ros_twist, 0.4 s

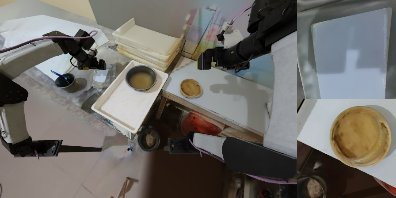R 273 -444 318, 48 -2 -88, -1 -100 2, 94. L 455 151 120, 33 -1 -94, -2 -100 0, 94. Camera -24 -175 609, 46 -2 -89, -2 -100 1

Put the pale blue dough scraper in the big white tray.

right_twist: {linear: {x: 0.000, y: 0.000, z: 0.000}, angular: {x: 0.00, y: 0.00, z: 0.00}}
right_gripper: {position: 0.094}
left_twist: {linear: {x: 0.031, y: -0.007, z: -0.089}, angular: {x: 0.08, y: -0.01, z: 0.01}}
left_gripper: {position: 0.094}
